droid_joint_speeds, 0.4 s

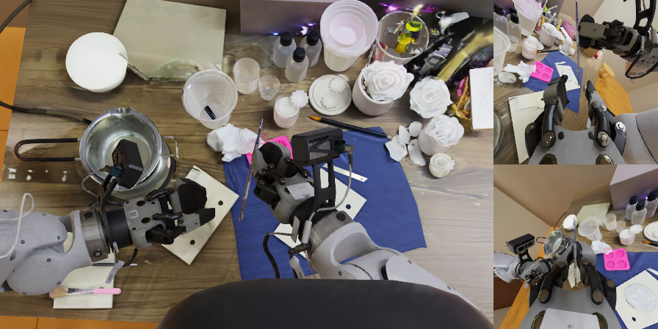R joints -71 -55 40 -126 -31 36 17, 398 17 222, 75 58 -31, 38 -76 -52, 5. L joints -8 -41 63 -105 3 -28 49, 331 95 171, 34 -93 -13, -72 -35 60, 31. Camera 181 25 992, 25 1 -97, 5 -100 0

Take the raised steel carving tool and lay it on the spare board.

[0.00, -0.01, -0.01, 0.01, 0.00, -0.01, 0.00, 1.00, 0.01, 0.00, -0.01, -0.01, 0.00, 0.02, -0.01, 0.75]
